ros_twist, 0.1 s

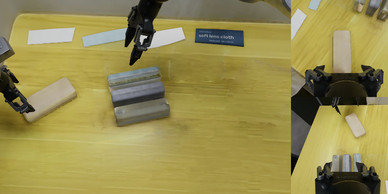R 556 -54 226, -24 43 -87, 96 -3 -29, 66. L 570 237 97, 8 -21 -97, -95 -33 -1, 100. Camera 96 21 1005, 39 -10 -91, -25 -97 0

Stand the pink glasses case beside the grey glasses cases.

right_twist: {linear: {x: -0.003, y: 0.005, z: 0.002}, angular: {x: 0.00, y: 0.00, z: 0.00}}
right_gripper: {position: 0.066}
left_twist: {linear: {x: 0.004, y: 0.011, z: -0.011}, angular: {x: 0.00, y: 0.00, z: 0.00}}
left_gripper: {position: 0.102}
